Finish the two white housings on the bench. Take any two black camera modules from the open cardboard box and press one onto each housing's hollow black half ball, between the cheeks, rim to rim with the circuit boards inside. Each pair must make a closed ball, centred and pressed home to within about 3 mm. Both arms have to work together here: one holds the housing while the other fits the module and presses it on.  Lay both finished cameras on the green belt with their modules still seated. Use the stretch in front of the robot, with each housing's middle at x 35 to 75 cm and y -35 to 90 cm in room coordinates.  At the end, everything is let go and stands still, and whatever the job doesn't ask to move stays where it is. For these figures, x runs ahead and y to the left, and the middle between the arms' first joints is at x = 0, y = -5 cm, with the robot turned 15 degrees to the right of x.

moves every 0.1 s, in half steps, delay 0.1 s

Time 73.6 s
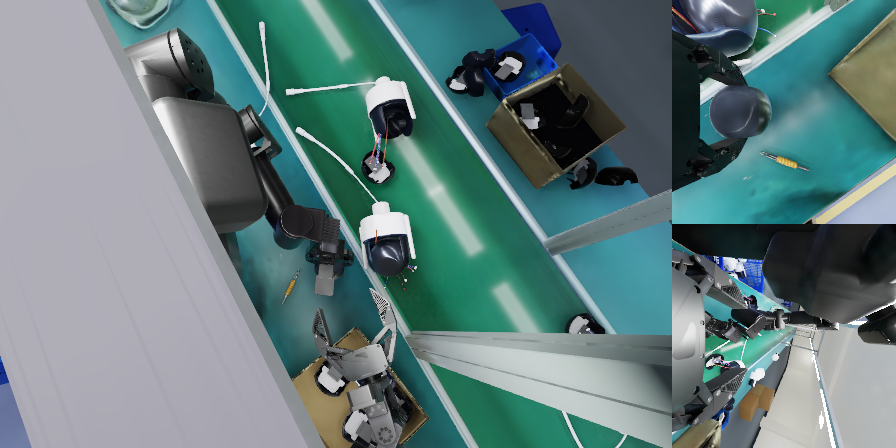C576 R502693268469511594591476533103e481640165 L496796296501600494400501510086e441709356

L501524498
L501518498504500499490
L500516500
L501516498e513498494
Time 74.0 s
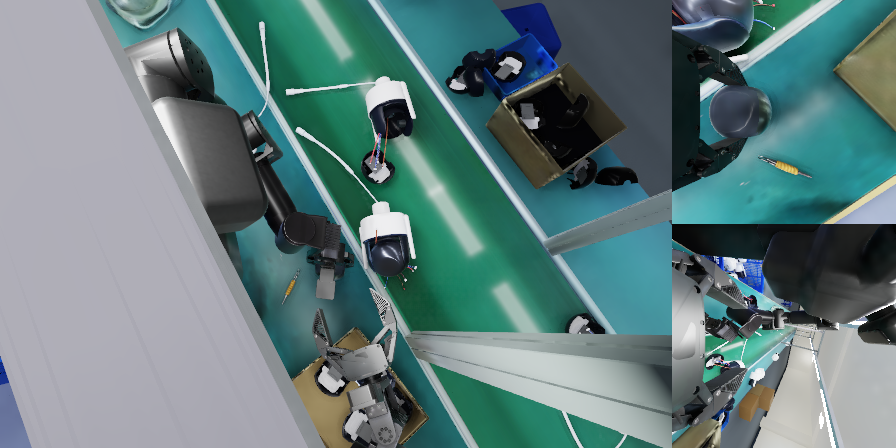C576 R502693268469511594591476533103e481640165 L497800296501600497400501510086e442709353

L500516500504500501490e515498494
L503514503
L503510499
L500506500
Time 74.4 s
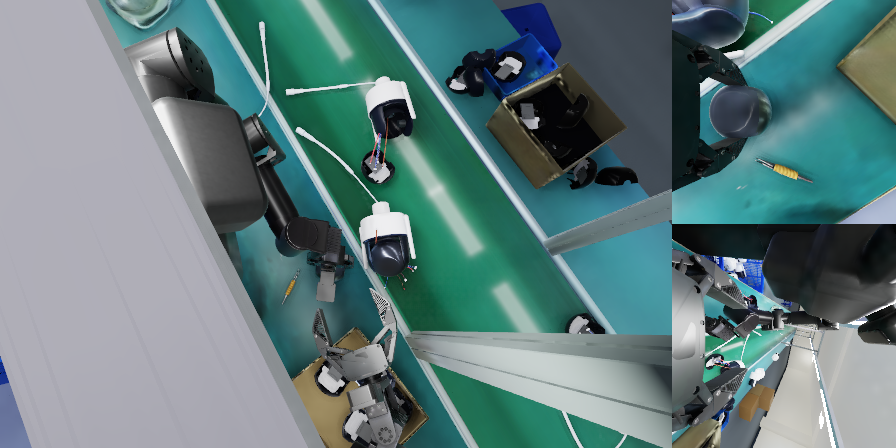C576 R502693268469511594591476533103e481640165 L497803295500600499401500510086e444709351

hold
hold
hold
L499502502500500500517
L499500502500500500517
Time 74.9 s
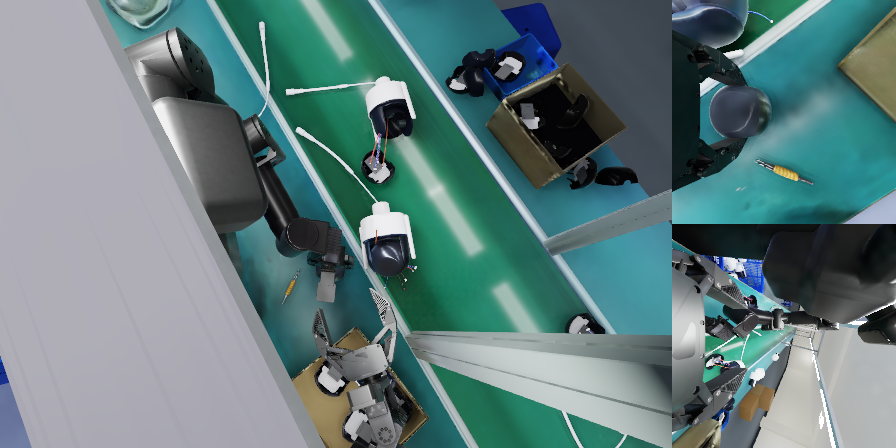C576 R502693268469511594591476533103e481640165 L497803295500600499401500510086e444709351

L499500502500500500515
L499500502500500500508
hold
hold
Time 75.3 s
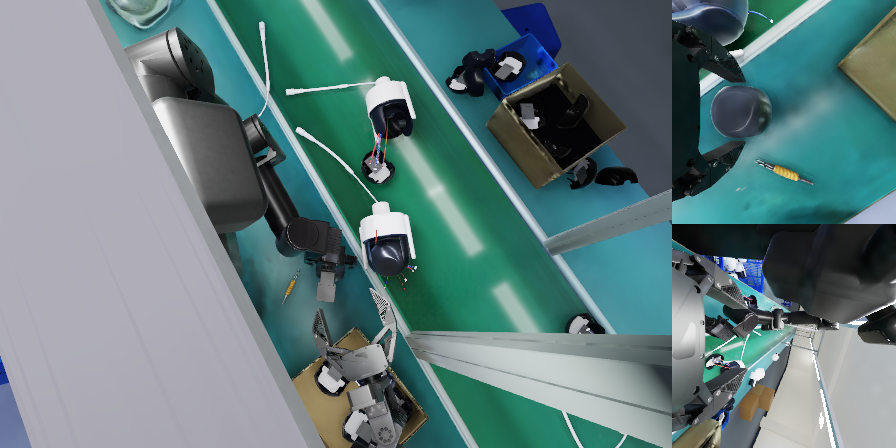C576 R502693268469511594591476533103e481640165 L497803295500600499401500510103e444709351

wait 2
L500456500
L500410500
L494398517499506497500
L484406541496512499500
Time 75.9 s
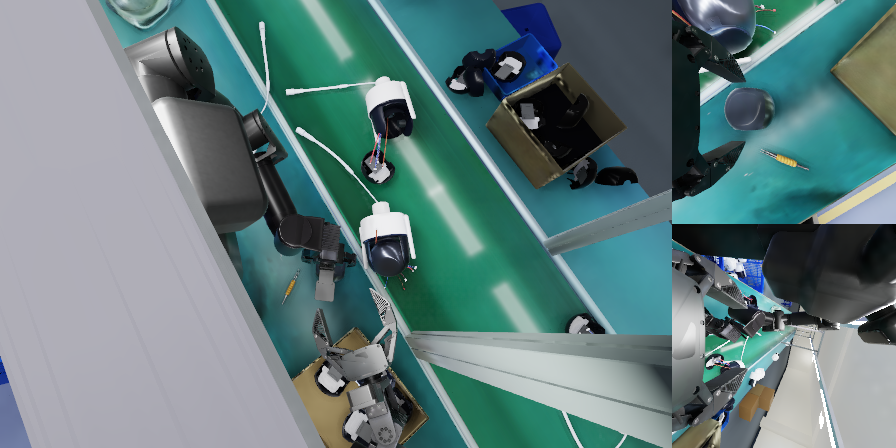C576 R502693268469511594591476533103e481640165 L495795295499600499400499510103e445709354

L467426571496516501500
L465436583496518501500
L456444591496518501500
L457442589494516500500
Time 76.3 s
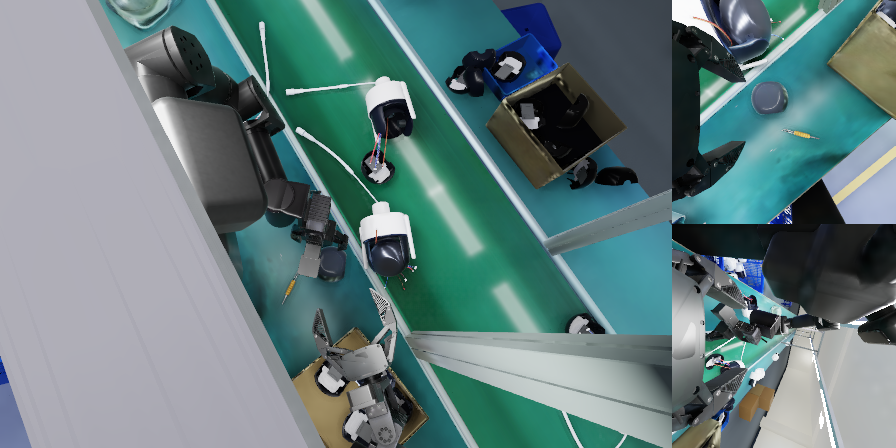C576 R502693268469511594591476533103e481640165 L488777308498600495402499522103e441703375

L463454583496514501500
L467468571497510501500e472446581
L481484544
L482490547500506500500
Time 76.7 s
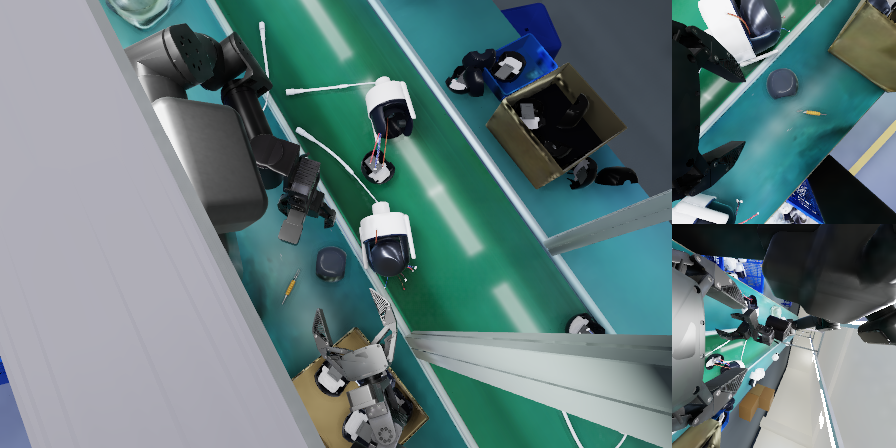C576 R502693268469511594591476533103e481640165 L480769322496600491405499530103e434694393

L469494553497508501500
L479496548
L477498549502502501500
L471498554498504499500
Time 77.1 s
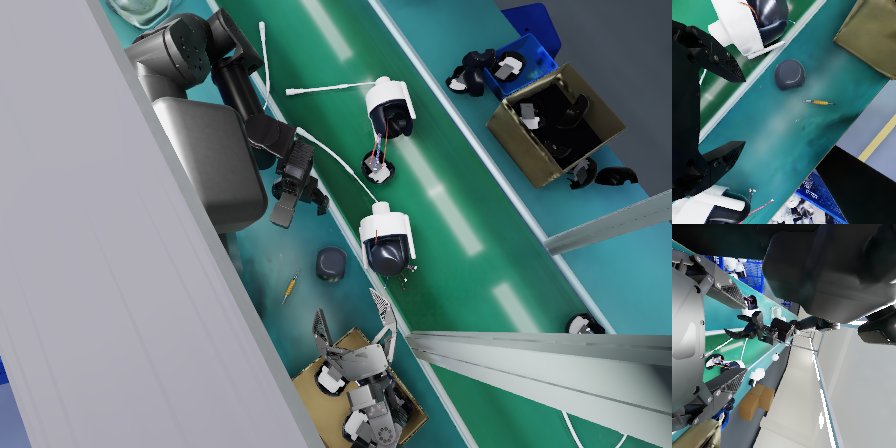C576 R502693268469511594591476533103e481640165 L476768330495599491406499534103e430687400

L478502547
L475500549501504503500
L469498553499506502500
L479500550
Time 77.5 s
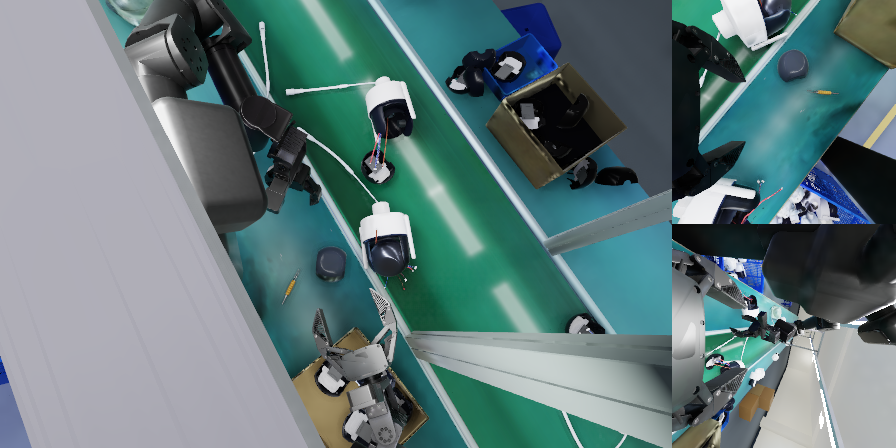C576 R502693268469511594591476533103e481640165 L471768337495599489407499537103e424679407

L477500549500502500500
L469500553498506499500
L476500551
L475500549501502503500
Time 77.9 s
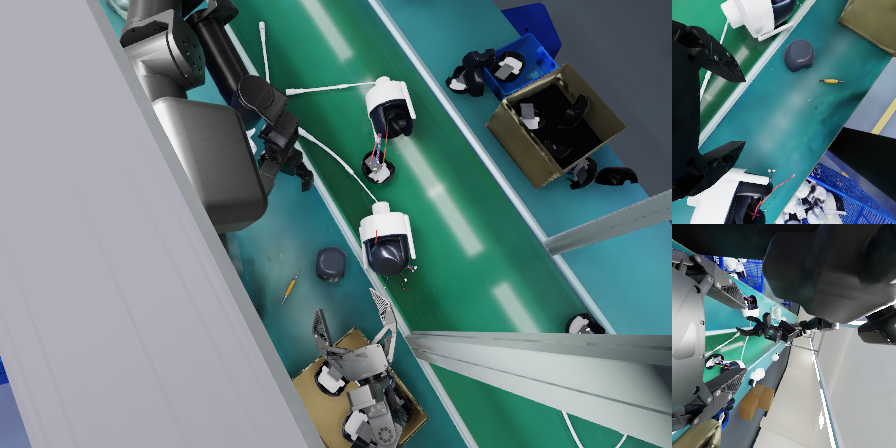C576 R502693268469511594591476533103e481640165 L465768349494599489409499540103e419666414

L471498554497504501500
L479500550
L478502554502502501500
L470502557497506501500
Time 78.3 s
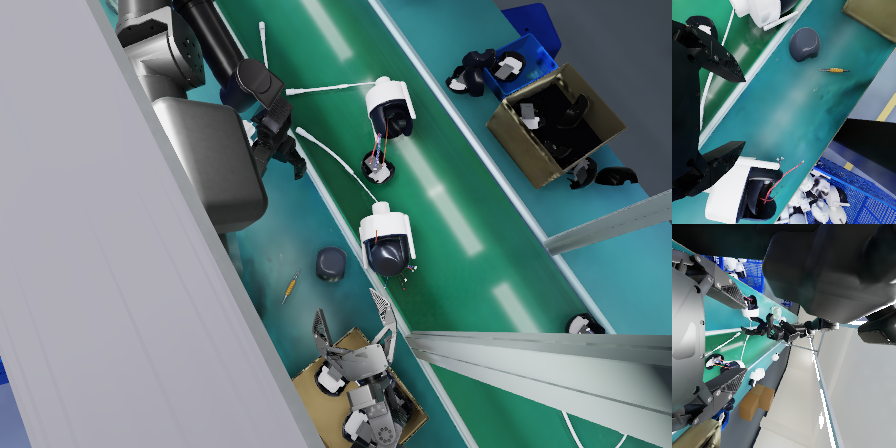C576 R502693268469511594591476533103e481640165 L460768356493599487410500543103e416656417

L477502556
L477500556504502501500
L471500555500504500500
L476502551
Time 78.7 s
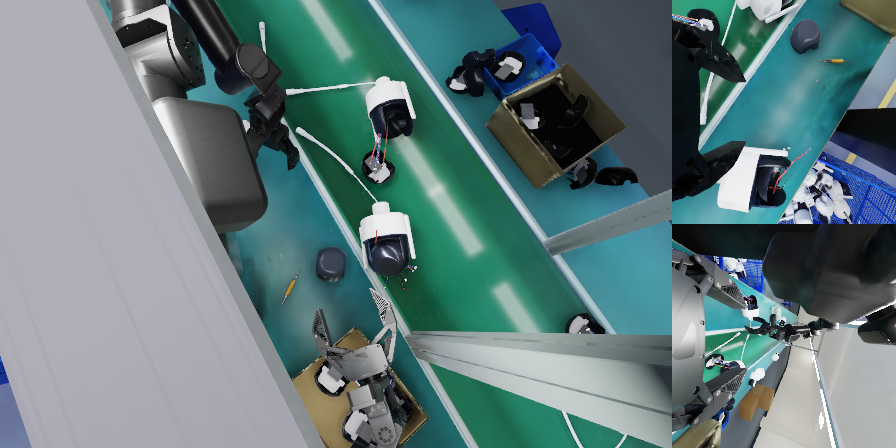C576 R502693268469511594591476533103e481640165 L455767365493599486411500546103e413647419

L474502552501502503500
L466502556497504501500
L474502552
L472502552501502503500
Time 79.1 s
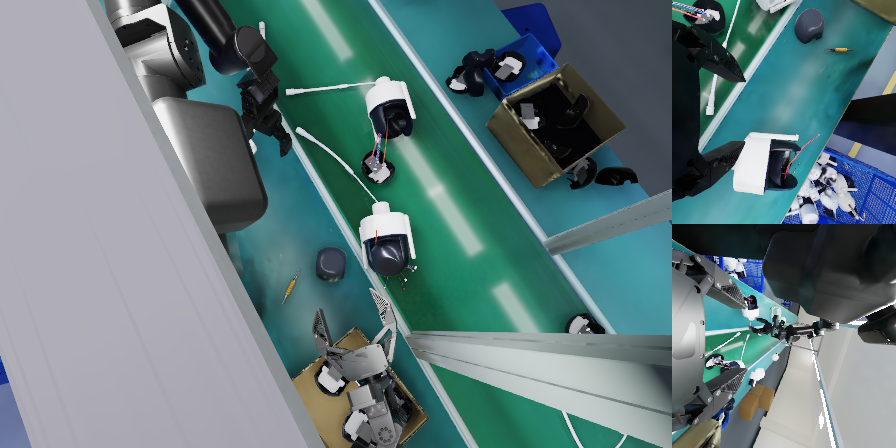C576 R502693268469511594591476533103e481640165 L450768375492599486412500548103e411638419

L467502554497506501500
L474502552
L473500550502502501500
L467500554500506500500
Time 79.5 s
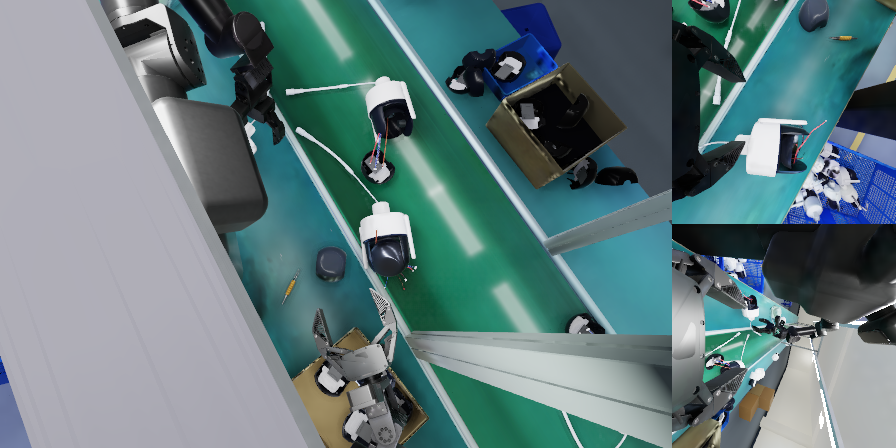C576 R502693268469511594591476533103e481640165 L445768384491598484414500551103e410633419

L472502552
L476494547501504503500e508476501
L474488546497506501500e509470499
L472490552
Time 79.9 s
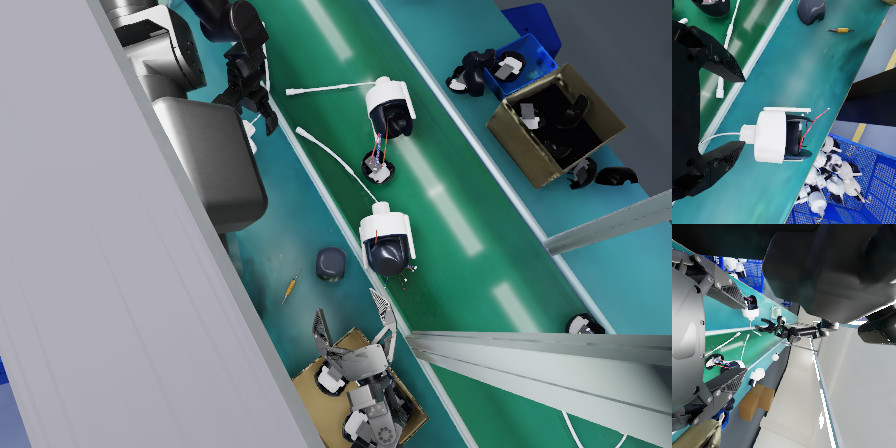C576 R502693268469511594591476533103e481640165 L440767392490598484416501554103e410628419

L466476556499510504500
L462460569495516503500
L479472561502508501500
L496490530
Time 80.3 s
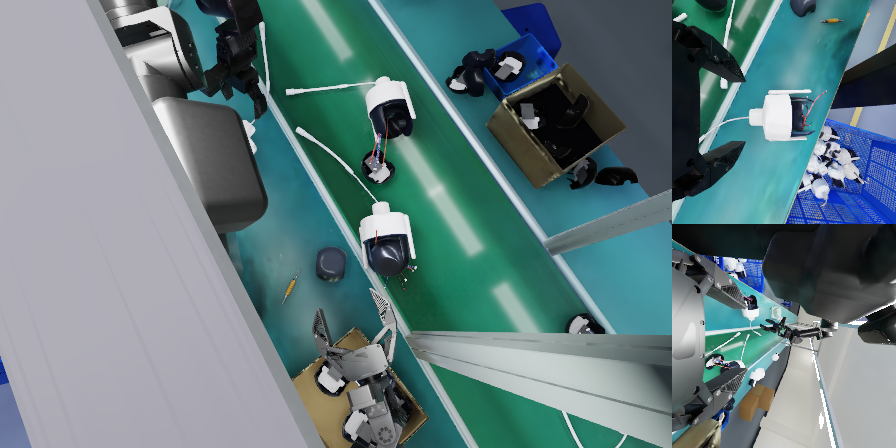C576 R502693268469511594591476533103e481640165 L433761402487598482420501560103e411622418

L503500503
L502500501
hold
L497526495500500500477
L492552491500500500477
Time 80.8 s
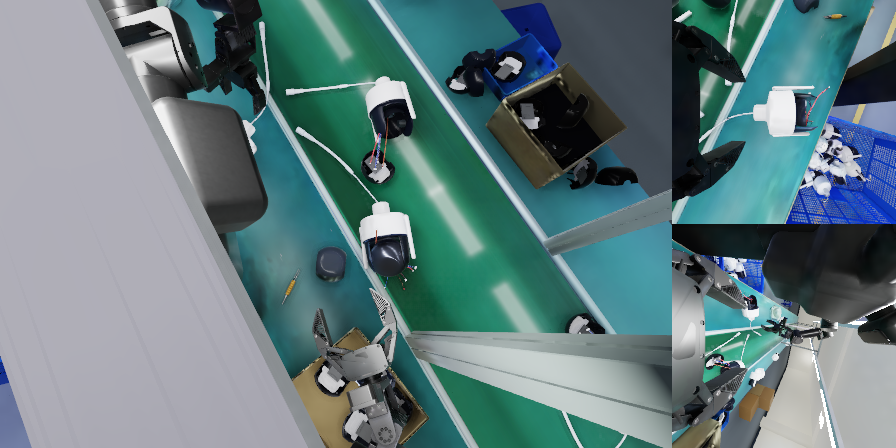C576 R502693268469511594591476533103e481640165 L433761404488598483420500560101e411622418

L486568485497498501481
L483570482497498501492
L483570482
L482568479
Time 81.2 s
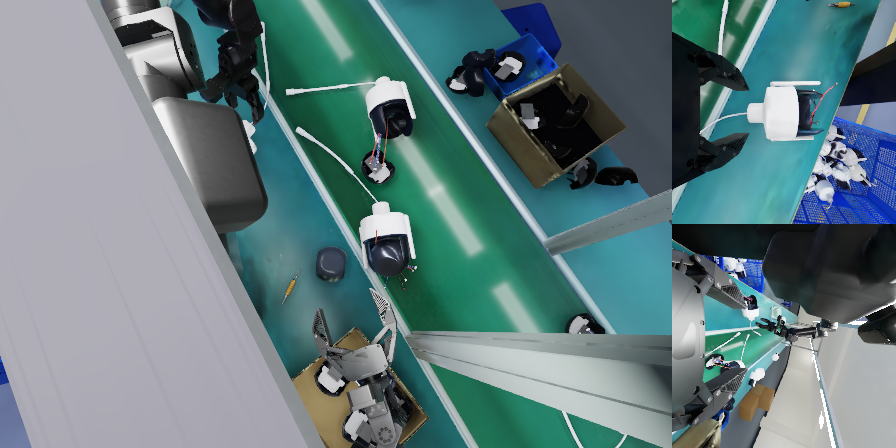C576 R502693268469511594591476533103e481640165 L432772403488598483420500560080e411630419

L483562482
L487552483
L488542485
L492526491
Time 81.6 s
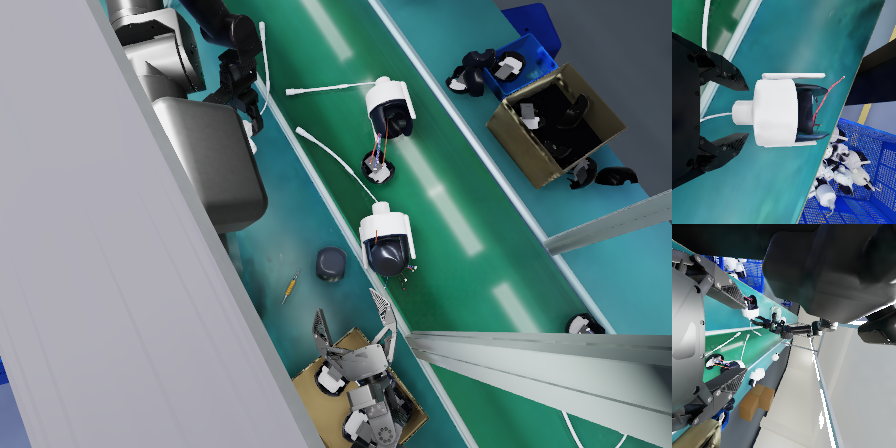C576 R502693268469511594591476533103e481640165 L429785400488598483420501560080e411642419

L492522491
L494522494
L491522490
L492518493
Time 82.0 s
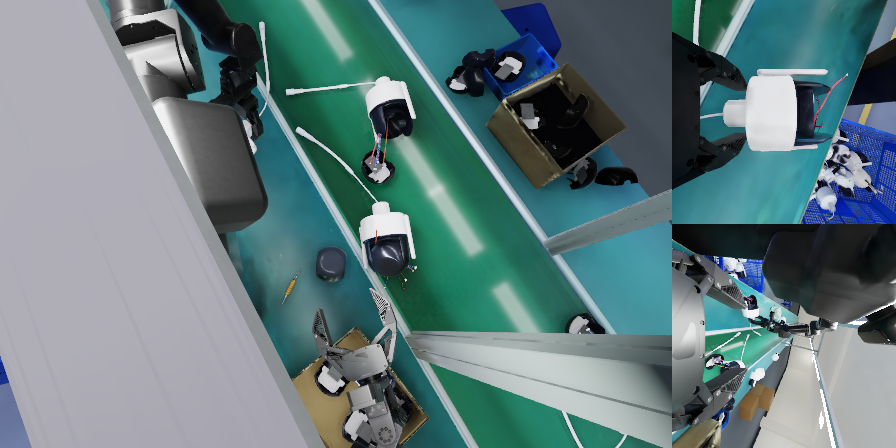C576 R502693268469511594591476533103e481640165 L428789398488598483420501560080e412646419

L493516496
L493516496
L493516496
L494516494
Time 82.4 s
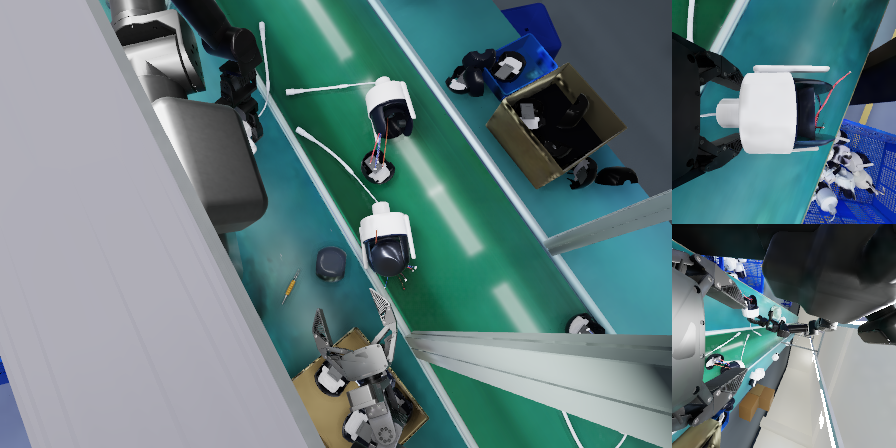C576 R502693268469511594591476533103e481640165 L428792397488598482420501560080e412648418

L495510496
L496504499
L496502501
hold
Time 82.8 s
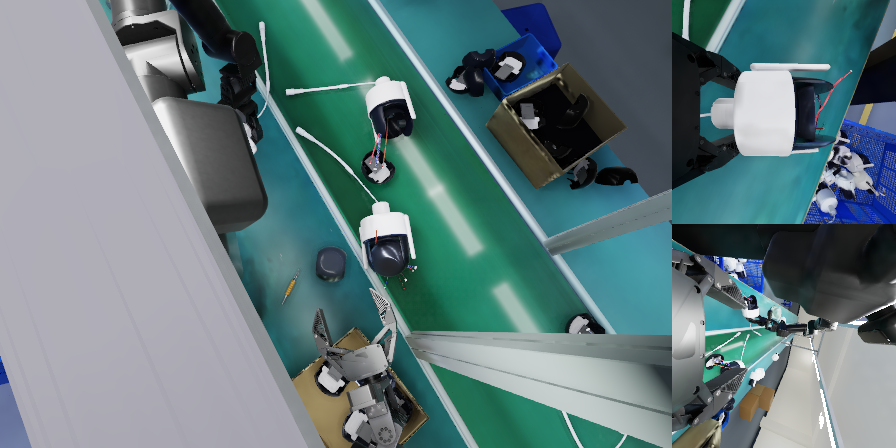C576 R502693268469511594591476533103e481640165 L427793397488598482420501560080e412650418

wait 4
L496500499500498500460
L492500497500498500460
L492500497500500500460
L495498496499500502460
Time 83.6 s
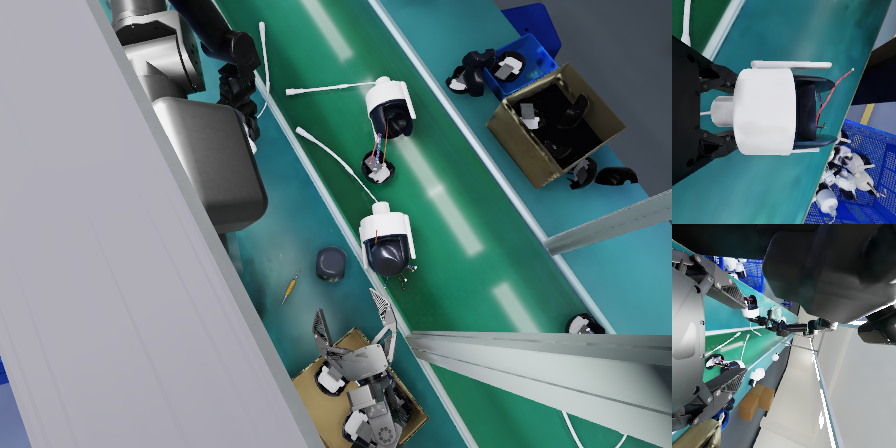C576 R502693268469511594591476533103e481640165 L427794397488598483419501559061e411650418

L495498496499500502460
L497498497500500500460
hold
hold
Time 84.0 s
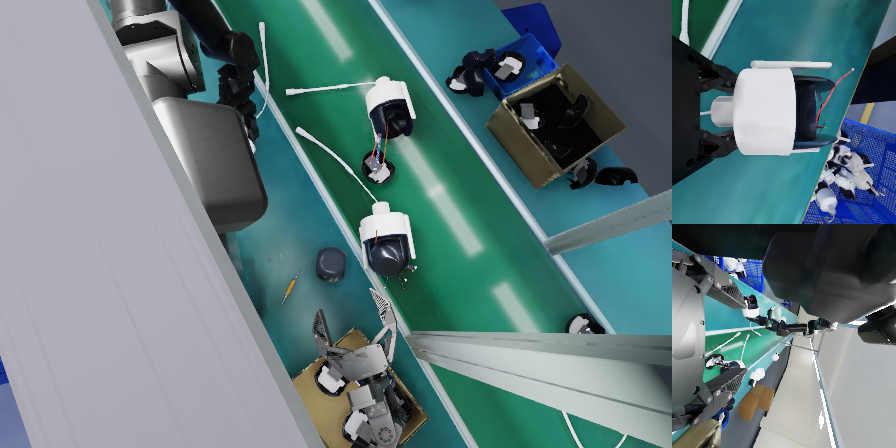C576 R502693268469511594591476533103e481640165 L426794397488598483419500559061e411650418

hold
hold
L524478474500494500490
L545456450500488500490
